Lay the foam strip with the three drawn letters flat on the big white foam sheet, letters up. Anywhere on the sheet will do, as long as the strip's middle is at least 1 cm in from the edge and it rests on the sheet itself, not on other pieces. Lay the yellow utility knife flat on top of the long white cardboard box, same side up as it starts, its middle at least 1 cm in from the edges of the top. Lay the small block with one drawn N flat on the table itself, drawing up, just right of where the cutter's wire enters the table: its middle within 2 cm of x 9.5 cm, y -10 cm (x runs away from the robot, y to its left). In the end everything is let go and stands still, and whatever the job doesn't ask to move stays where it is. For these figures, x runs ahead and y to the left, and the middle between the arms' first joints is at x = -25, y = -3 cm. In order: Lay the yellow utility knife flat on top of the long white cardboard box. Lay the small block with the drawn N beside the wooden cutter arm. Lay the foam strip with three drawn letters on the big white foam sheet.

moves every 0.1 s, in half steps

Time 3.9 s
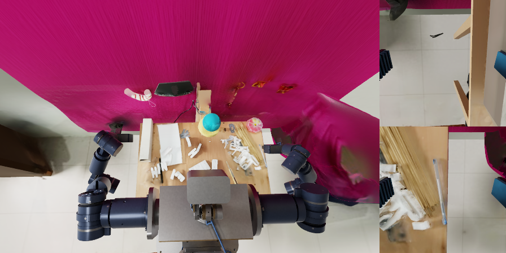C569 R618787329499595533600501502091e650767278 L406791342501596528600499500092e385769283

R481508487493496499460 L526502495502508499460
R462516469484494499460 L547498492504514500460
R432524452473490499465e470494545 L583502484507524501470
R408532438466484498486e456492553 L611504478511532500492e511504506
R404534434463480495500 L620504474510534498500e511502510
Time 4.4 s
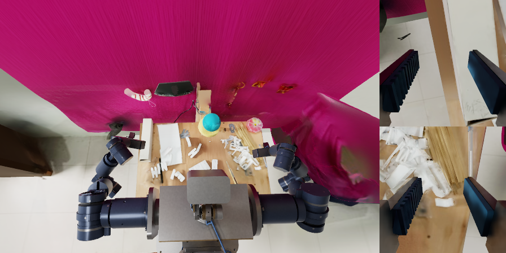C569 R601793318498599511599501512038e640767286 L427792337508595531598499478044e390771284

R399536432463482495500 L623504475508536499500
R397538437464482492500e432494540 L624504474508536499500
R397542442464480492500e431490538 L623504475509534496500
R402548452465480492500 L623504475509534496500
R400552460467482491500 L627504475509536496500
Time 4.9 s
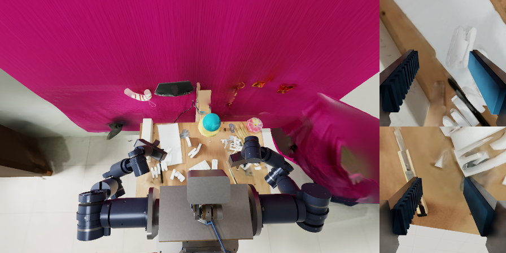C569 R573805303507597477596500529038e621766296 L461795329521592532585500447044e403774285

R426540472477486493500e447478533 L627504475508536494500e576516488
R451526483484490494500e472472535 L626502473507536492500e602528458
R480514494491496495500 L625504472507534492500
R495502498 L626504473506534493500
L628502473505534491500
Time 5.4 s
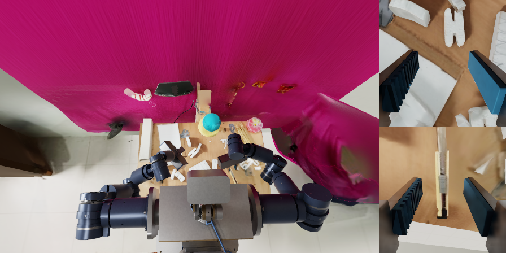C569 R564810300512594468594500535038e614762301 L496797321536589527560500420044e427778277

Re519482518 L626502473505532491500e590500446
Re522478523 L623502475505532491500e577492461
L618502475505532491500
L589500484503522492500
L559500491502514495500
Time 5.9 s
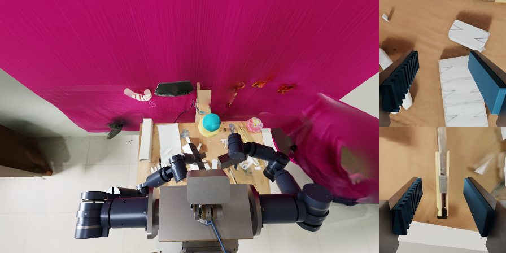C569 R564809300512594468594500535038e616759304 L525798314548586518536499407044e444776269

Re510490508 L528498498501508497500
Re510490508 L504498505
L498500505
L498498505
L498498505
L498498505
L498500505
L498500505
L498500505
L498498505
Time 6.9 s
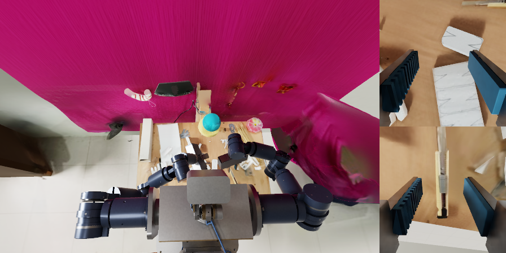C569 R564809300512594468594500535038e617758305 L527798313550585517534499406044e445775269

hold
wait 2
R501524497
R502546495503502501500
R502540495
R503528497
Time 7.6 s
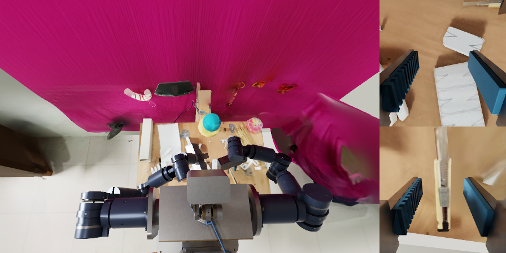C569 R564817299511594469594500534038e618760303 L527798314550585517534499406044e445775269

R501514497
hold
hold
hold
R500500500500500500469
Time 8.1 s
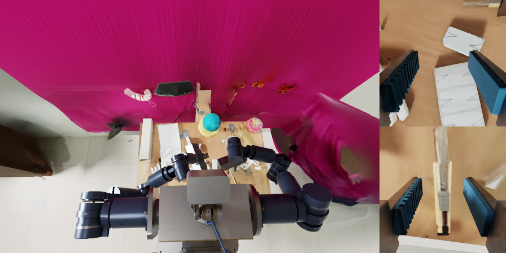C569 R564818298511594469594500534029e619761302 L527798314550585517534499406044e445775269

R500500500500500500469
R500500500500500500487
R500500500500500500493
R500500500500500500493
R500500500500500500493
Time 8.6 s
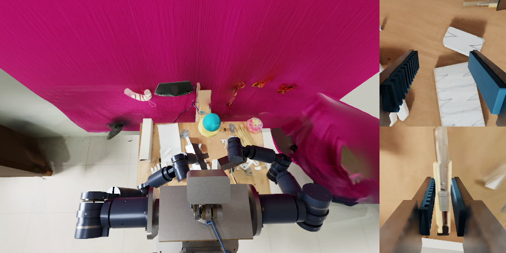C569 R564818298511594469594500534014e619760302 L527798314550585517534499406044e445775269

R499480503500502500490
R497458503500504500490
R488464512500524500490
R478476519500542500490
R467482528498558501490
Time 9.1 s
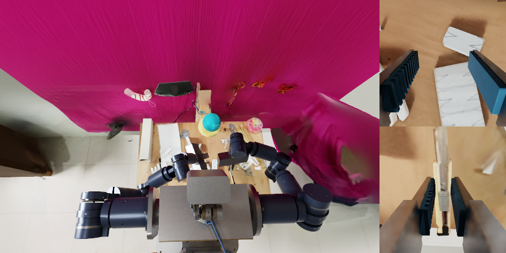C569 R561811302504594467599500510014e618760303 L527798314550585517534499406044e445775269

R459488536498572501490
R458490539500578500490
R458490539500578500490
R458492539501576502490
R456492540501576502490
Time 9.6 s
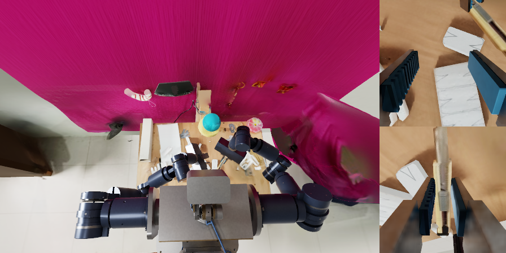C569 R550808313480594473579500439014e618763301 L527798314550585517534499406044e445775269

R458492539500576500490
R460492538500574500490
R471494528500554500490
R479494521500538500490
R489496509500518500490
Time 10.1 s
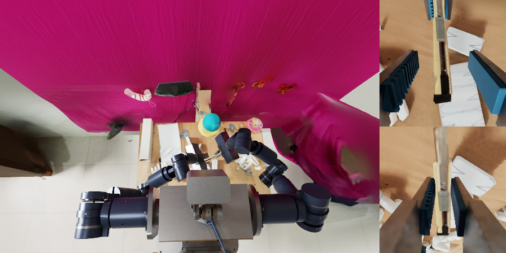C569 R541806320469594487537499407014e615766297 L527798314550585517534499406044e445775269

hold
hold
hold
L506524504502498499500
L510546508503496501500
L507540506
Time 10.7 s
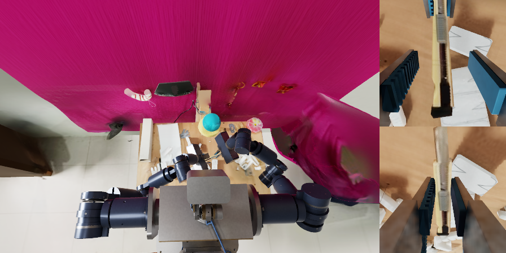C569 R541806321469594487537499407014e615766297 L529803315549585519535500406044e444776268

L506526504
L503514503e508502483
Le510500484
hold
hold
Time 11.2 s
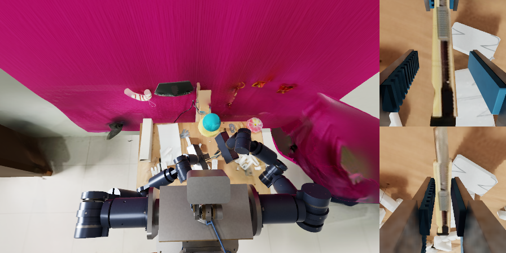C569 R541806321469594487537499407014e615766297 L529806315549585519535500406044e444777266

hold
L499500498500500500465
L500500500500500500465
L500500500500500500483
L500498500500500500491
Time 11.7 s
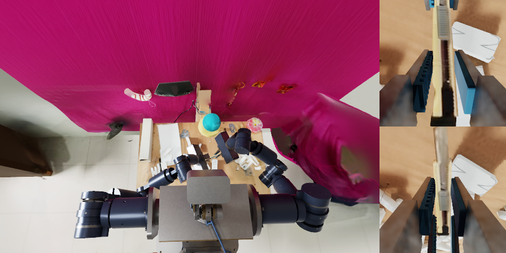C569 R541806320469594487537499407014e615766297 L529806315549585519535500406019e444777266

L500500500500500500491
L500500500500500500491
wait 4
R500500500500500500540
R500500500500500500540
R500500500500500500527
R500500500500500500505
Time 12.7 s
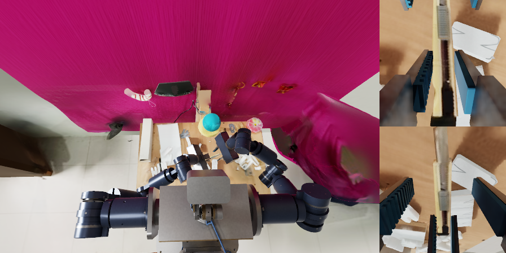C569 R541806320469594487537499407054e615766297 L529806315549585519535500406019e443777265

R510482502 L477498493e496508477
R517464503502496499500 L451498485e484516465
R518476492507478490500 L416498483497496499490
R521494479508464483500 L389494487498492501490
R520508467514448478500 L377492499500488500490
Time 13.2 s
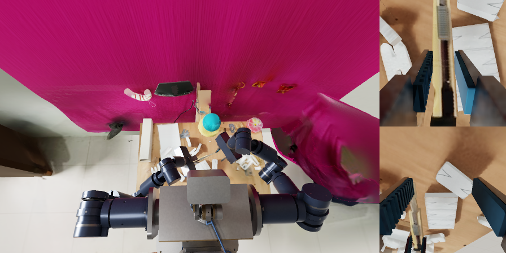C569 R546802318480597487555500417054e613762301 L509804313549585521539500408019e436781258

R517516459522436475500 L374492509500484500490
R507520466525432478500 L385490522499476503490e479510463
R496522476526432479500 L395488535499470503490e499504468
R479522488526432484500 L395486550499458498490
R466522498526432490500 L395486563500448500490
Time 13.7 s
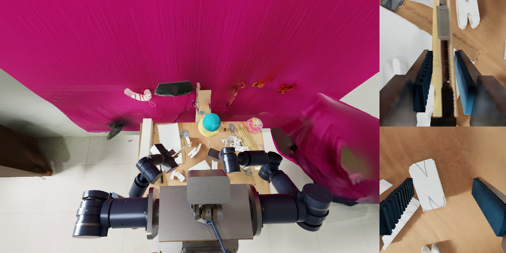C569 R545808311502600506595500468054e606758305 L479801323540585534565500424019e429783252

R469516503522450495500 L395484569500440500490
R475512507514466498500 L394484570500436500490
R486506504506482499500 L390484563500436500490e523492516
L389484559500436500490
L393486549500440500490
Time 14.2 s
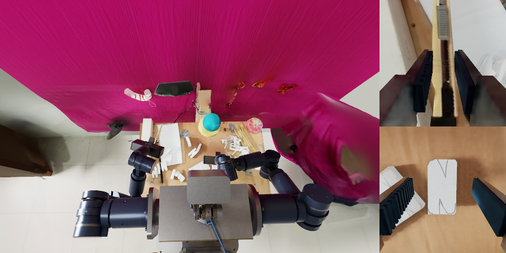C569 R540810311501599515600500490054e604756306 L449797340514585550597499475019e433782255

L397488540502446499490
L431504527502466499490e479502512
L463518515501482502490e470508496
L483522506501492502490
L498522501
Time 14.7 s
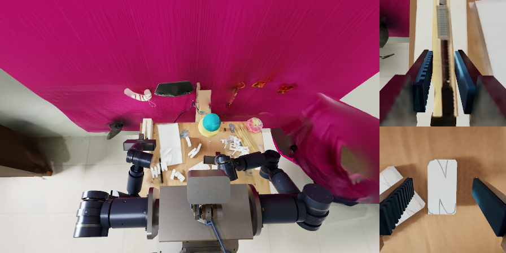C569 R540810311501599515600500490054e604756306 L435799345501585553600499499019e430782257

L500512500
hold
hold
hold
R500522504508502499494 L500502500500500500540
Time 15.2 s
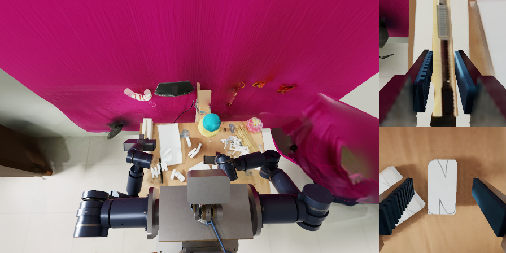C569 R540811312501599517599501490052e604757306 L436800346501584553600499499025e430783256

R500544509514502496494 L500500500500500500540
R501536508512502497500 L500478496498502501540
R502526504508500499500 L503458492498504501531
R500514500 L517464499496520500515
L528476505491536500500
